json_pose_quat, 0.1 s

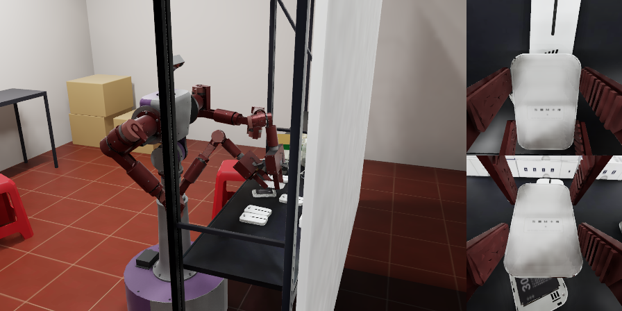R 506 -40 69, 76 0 -65, 1 -100 1, 62. L 563 -40 74, 17 0 -98, 1 -100 0, 62. Camera 938 -1681 816, -32 88 -34, 94 34 0
{"right": {"position": [0.506, -0.040, 0.069], "rotation": [0.005, 0.908, 0.005, 0.419], "gripper": 0.062}, "left": {"position": [0.563, -0.040, 0.074], "rotation": [0.001, -0.996, -0.005, -0.088], "gripper": 0.062}}

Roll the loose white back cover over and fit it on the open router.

{"right": {"gripper": 0.055}, "left": {"position": [0.562, -0.038, 0.073], "rotation": [0.000, -0.996, -0.005, -0.088], "gripper": 0.056}}
